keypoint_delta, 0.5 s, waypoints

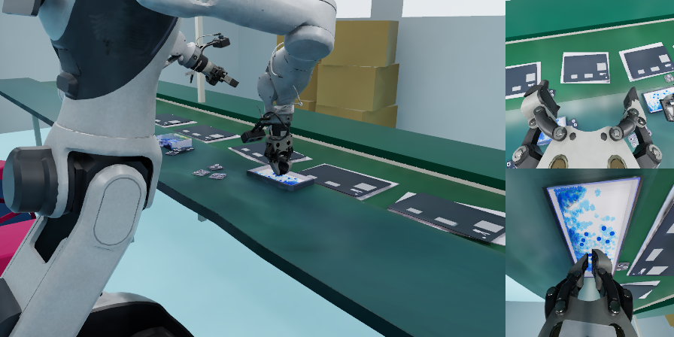R 74 403 1225, 0 100 -1, 79 1 61, 5. L -81 189 1545, 72 56 41, 49 1 -87, 121. Camera 428, 0 30 95, 100 0 0

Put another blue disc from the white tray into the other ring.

R382483512504501506497500500
